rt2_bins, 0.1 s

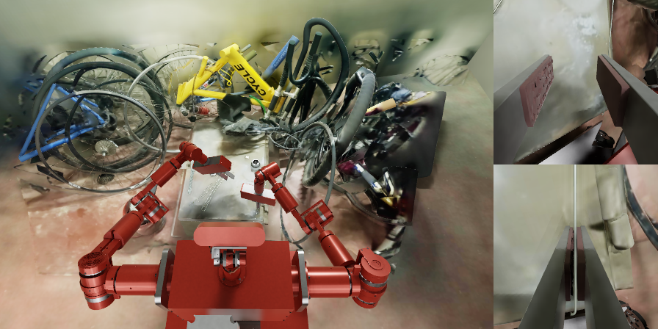R 455 -91 13, 6 -2 -100, -27 -96 1, 2. L 549 54 132, 6 -54 -84, -20 -83 52, 34. Camera -190 -42 1325, 56 1 -83, 1 -100 0

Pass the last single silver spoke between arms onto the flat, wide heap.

0 128 128 128 128 128 128 255 128 128 128 128 128 128 164
